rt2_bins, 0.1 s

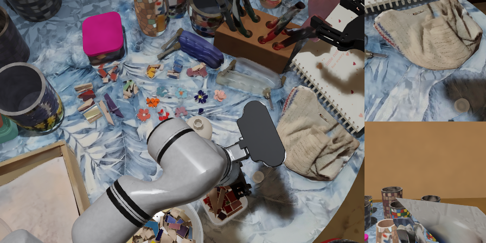R 425 -326 254, 93 25 -26, 27 -96 4, 62. L 251 -104 75, -2 -37 -93, -100 5 1, 38. Camera 147 58 797, 32 -13 -94, -36 -93 0

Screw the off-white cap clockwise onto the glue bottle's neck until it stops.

0 128 128 128 128 128 128 0 125 118 118 128 128 128 99
